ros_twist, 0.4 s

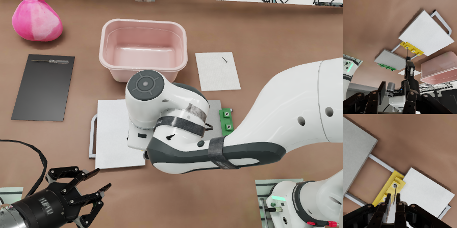R 217 -8 132, 0 -1 -100, -56 83 -1, 10. L 65 97 318, 46 -58 -67, 78 62 0, 38. Camera 10 -9 859, 37 -11 -92, -4 -99 10

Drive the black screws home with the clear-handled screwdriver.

right_twist: {linear: {x: 0.001, y: 0.000, z: -0.001}, angular: {x: 0.00, y: 0.00, z: 0.01}}
right_gripper: {position: 0.000}
left_twist: {linear: {x: 0.000, y: 0.000, z: 0.000}, angular: {x: 0.00, y: 0.00, z: 0.00}}
left_gripper: {position: 0.038}
